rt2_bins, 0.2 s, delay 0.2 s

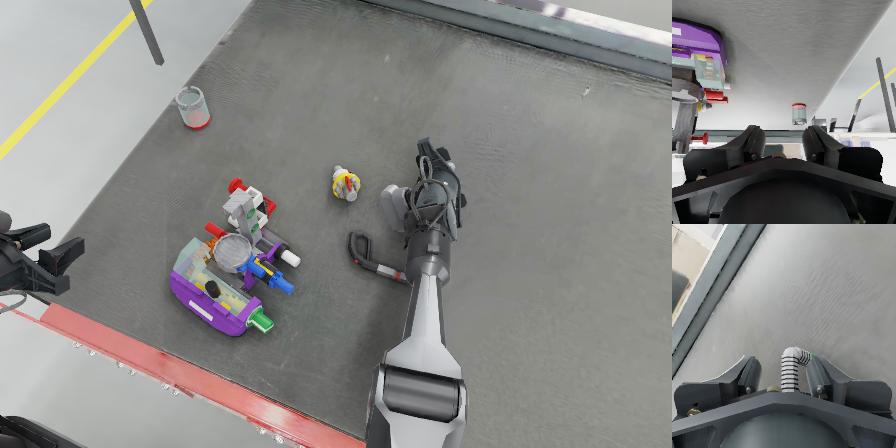R 676 -201 65, 87 2 -50, -39 -58 -71, 40. L 285 273 173, 81 -4 -58, 4 100 -1, 35. Camera 131 -195 760, 46 17 -87, 35 -94 0

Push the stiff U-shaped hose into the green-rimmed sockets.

0 128 128 128 128 128 128 134 128 128 128 128 128 128 148
